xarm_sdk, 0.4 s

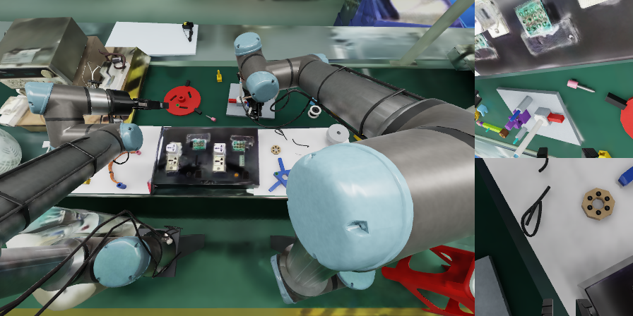R 531 -83 116, -7 -19 -98, -89 45 -2, 21. L 497 274 225, 43 -66 -62, 44 75 -49, 30. Camera 76 1 753, 38 0 -93, 1 -100 0
right.set_servo_cartesian([531.0, -83.3, 116.1, -178.8, -11.8, -117.2])
right.set_gripper_position(207)
left.set_servo_cartesian([497.1, 274.4, 225.4, -141.3, 37.9, 175.8])
left.set_gripper_position(294)

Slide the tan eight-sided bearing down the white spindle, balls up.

right.set_servo_cartesian([444.6, -160.3, 68.2, -179.8, -1.1, -133.3])
right.set_gripper_position(206)
left.set_servo_cartesian([497.2, 274.2, 225.4, -141.3, 37.9, 175.8])
left.set_gripper_position(304)
